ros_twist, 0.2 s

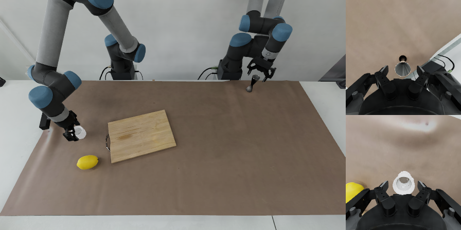R 572 -531 50, 0 0 -100, -97 -23 0, 85. L 244 472 116, 0 0 -100, -66 -75 0, 85. Camera 981 -48 804, -56 2 -83, 1 100 1

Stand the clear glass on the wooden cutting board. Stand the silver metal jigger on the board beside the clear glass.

right_twist: {linear: {x: 0.000, y: 0.003, z: -0.032}, angular: {x: -0.01, y: -0.03, z: 0.00}}
right_gripper: {position: 0.078}
left_twist: {linear: {x: -0.001, y: 0.000, z: -0.030}, angular: {x: 0.00, y: -0.02, z: 0.00}}
left_gripper: {position: 0.071}
